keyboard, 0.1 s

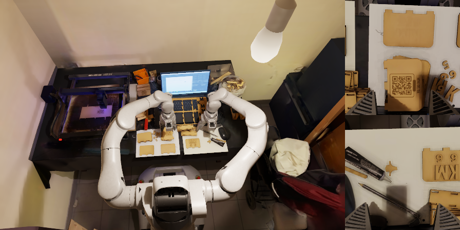R 235 1317 683, 0 100 -1, -100 0 -3, 102. L -30 1322 682, 0 100 -1, -99 0 -11, 78. Camera 1399, 0 86 52, 100 0 0

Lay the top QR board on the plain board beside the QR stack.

R> z2 L> z2
